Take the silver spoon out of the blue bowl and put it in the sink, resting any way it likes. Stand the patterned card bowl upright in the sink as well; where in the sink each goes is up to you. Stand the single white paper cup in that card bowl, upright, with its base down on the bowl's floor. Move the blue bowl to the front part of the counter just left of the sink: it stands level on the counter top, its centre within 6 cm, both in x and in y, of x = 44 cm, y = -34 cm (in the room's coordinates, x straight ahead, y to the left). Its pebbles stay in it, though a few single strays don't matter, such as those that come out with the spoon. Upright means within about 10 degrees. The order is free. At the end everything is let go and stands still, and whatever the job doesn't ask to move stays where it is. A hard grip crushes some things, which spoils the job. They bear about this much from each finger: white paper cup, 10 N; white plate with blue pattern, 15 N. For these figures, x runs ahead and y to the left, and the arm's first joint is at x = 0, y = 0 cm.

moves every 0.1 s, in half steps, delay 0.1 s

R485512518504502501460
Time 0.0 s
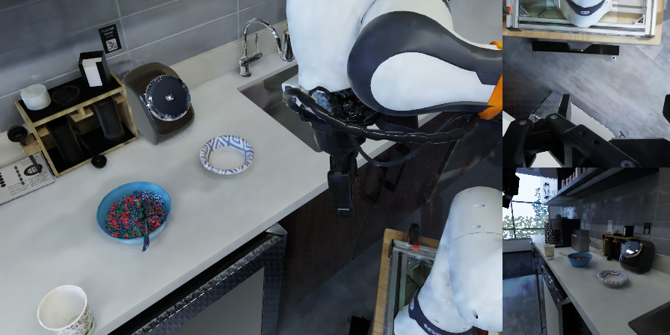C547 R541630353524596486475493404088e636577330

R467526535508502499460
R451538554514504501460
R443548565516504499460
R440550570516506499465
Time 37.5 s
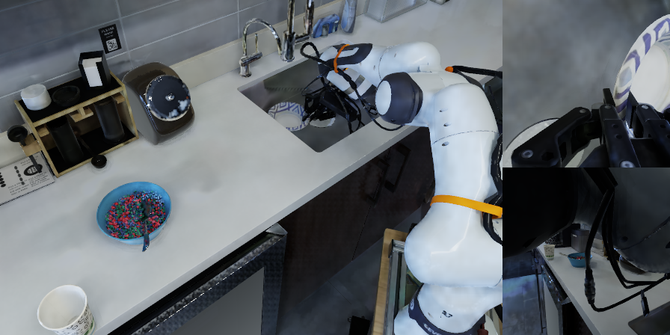C547 R548742532449585511417448518015e592632420

R502528513500538500500
R505532507500526500500
R508532503500520500500
R508528503500516500500
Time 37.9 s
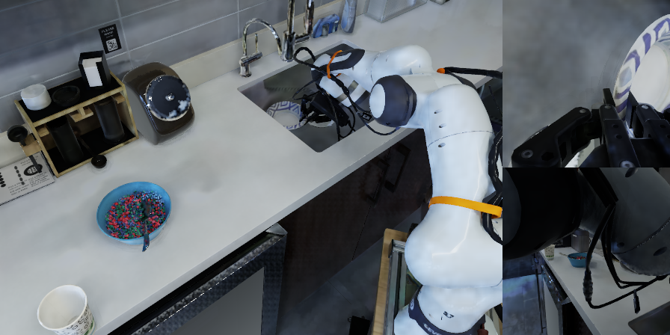C547 R547746534451585517420448529015e590633420

R508526503502514500500
R505524505502510498500
R505522505502508500500
R503522507502508500500
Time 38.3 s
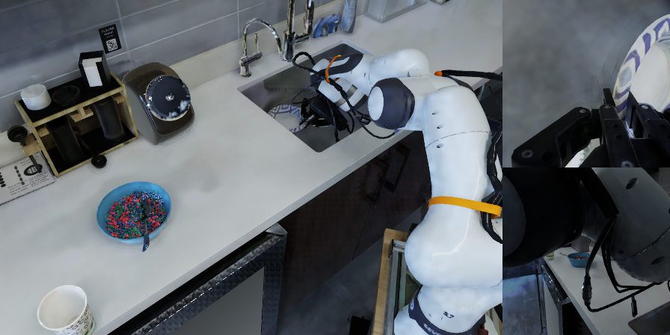C547 R547749534451586518420448531015e589635420

R504518509502508500500
R504512509504508501500
R504508509504508501500
R502504509504508501500
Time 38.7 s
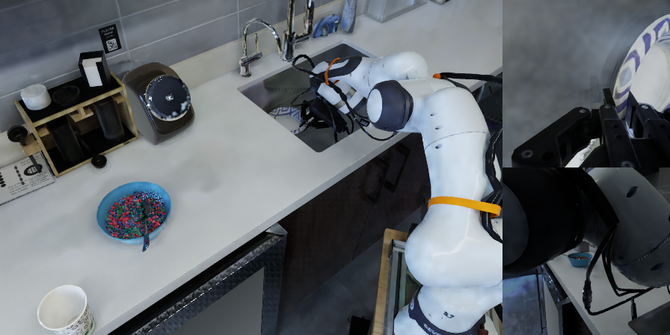C547 R548751534451586518421448532015e589636420

R503504507504506501500
R503504507502506500518
R503504505502504500518
R502504502502504500514
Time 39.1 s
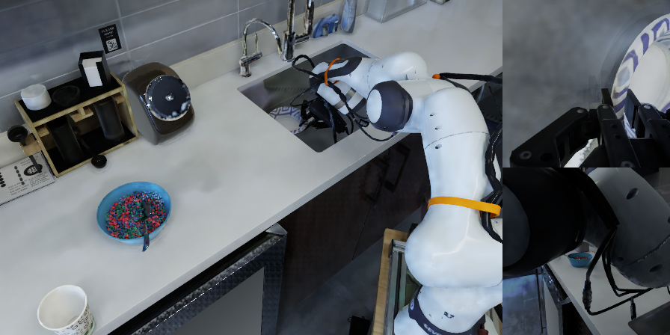C547 R548751535452585519421448533027e589637421

R502502500500502500506
hold
hold
hold
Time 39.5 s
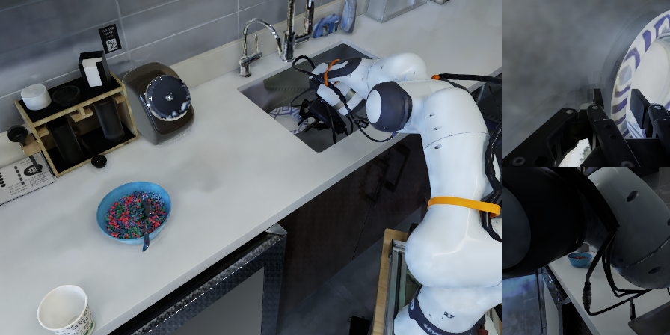C547 R548751535452585520422448534033e589635420

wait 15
R514476492
R527452487
R534418470502496500500
R535390452504492501500
R524372423510482502500
R510362400514474503500
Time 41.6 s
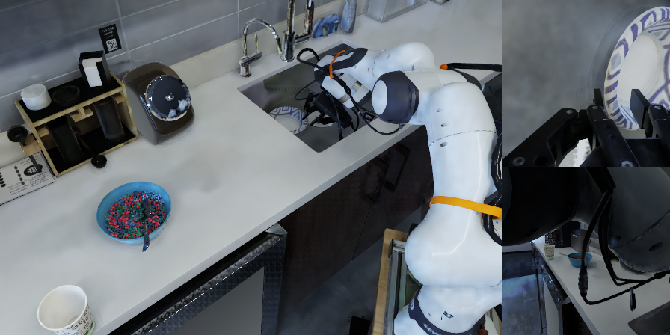C547 R553740533452585521421448531033e591625417

R495362381516468503500
R489364372518466501500
R480376364520466500500
R475384359522466500500
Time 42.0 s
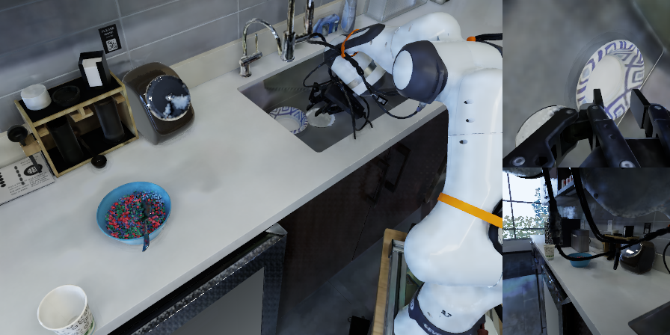C547 R551720520447583520418444515033e594605408

R472408365523468498540
R474430377521472498540
R476444388521474496540
R484464420517482495540
